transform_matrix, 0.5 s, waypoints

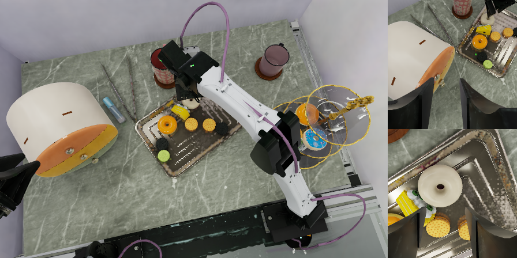R 449 -56 79, 37 -9 -92, -10 -99 6, 53. L 251 294 375, 76 -49 -42, -54 -84 0, 34. Camera 148 3 761, 25 -5 -97, -20 -98 0
right matrix: 0.922 -0.096 0.375 0.449 -0.067 -0.994 -0.089 -0.056 0.381 0.057 -0.923 0.079; gripper: 0.053
left matrix: 0.353 -0.539 0.765 0.251 -0.227 -0.843 -0.489 0.294 0.908 -0.001 -0.420 0.375; gripper: 0.034

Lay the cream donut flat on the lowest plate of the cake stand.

right matrix: 0.897 -0.148 0.416 0.463 -0.134 -0.989 -0.064 -0.049 0.421 0.002 -0.907 0.077
left matrix: 0.353 -0.539 0.765 0.251 -0.228 -0.843 -0.488 0.294 0.908 -0.002 -0.420 0.375; gripper: 0.035
